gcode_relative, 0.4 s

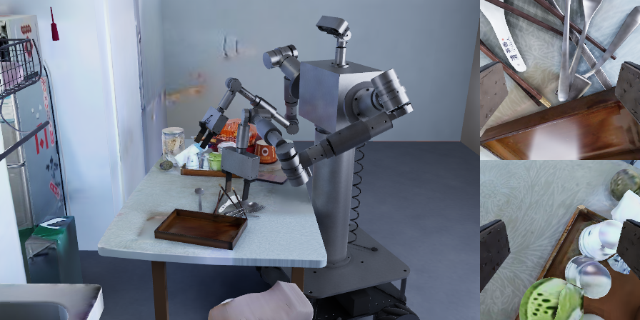R 372 -440 154, 56 0 -83, 1 -100 0, 78. L 359 -3 90, 11 0 -99, -46 89 -5, 78. Camera 936 1614 847, -32 -88 -34, -94 34 0

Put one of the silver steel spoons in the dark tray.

T2 G91 G1 X7.6 Y3.5 Z0.5 A1.9 B-0.7 C-1.8 S77.9
